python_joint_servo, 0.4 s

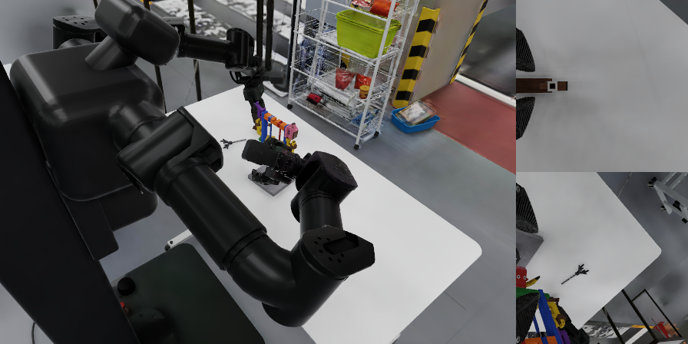R joints -25 -80 46 -128 -6 -18 31, 318 -77 237, 13 85 -52, 68 30 67, 63. L joints -76 31 -87 -54 33 49 -47, 593 260 48, 13 -18 -97, -81 -59 0, 28. Camera -163 -689 924, 45 57 -69, 79 -61 1
right.servo_j([-0.433, -1.402, 0.807, -2.240, -0.098, -0.313, 0.547])
right.gripper.move(0.063)
left.servo_j([-1.321, 0.533, -1.520, -0.947, 0.580, 0.862, -0.813])
left.gripper.move(0.028)

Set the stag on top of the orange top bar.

left.servo_j([-1.314, 0.521, -1.521, -0.925, 0.578, 0.851, -0.813])
left.gripper.move(0.000)
